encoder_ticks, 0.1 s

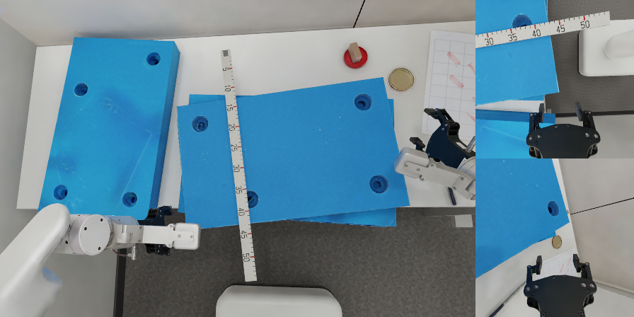R joints 46 45 -42 -69 -14 9 40, 659 -312 180, 73 23 -64, 68 -20 71, 63. L joints -89 54 103 -85 -26 24 -65, 447 232 164, 1 -28 -96, -100 0 -1, 62. Camera 460 4 894, 19 11 -98, 0 -99 -11
2567,2555,1567,1261,1892,2150,2500,63,1034,2658,3219,1075,1749,2323,1305,62

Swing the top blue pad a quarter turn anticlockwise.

2588,2544,1557,1272,1878,2132,2505,62,1030,2652,3225,1084,1757,2308,1290,62
